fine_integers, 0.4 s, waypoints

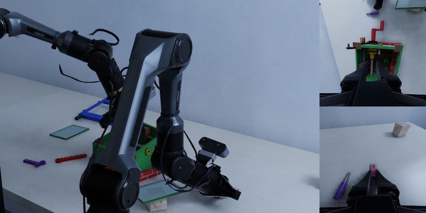R 374 -317 12, 81 -16 -57, -19 -98 0, 13. L 340 -55 119, 37 -19 -91, -91 12 -39, 23. Camera -577 -894 577, 73 61 -31, 64 -77 0
37426,-31734,1206,26902,-2529,14168,1280,34034,-5500,11870,-18905,22272,-5781,2295

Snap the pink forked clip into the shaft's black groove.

37339,-31663,2018,26902,-2529,14168,0,34392,-4136,12550,-19602,21859,-6041,2258
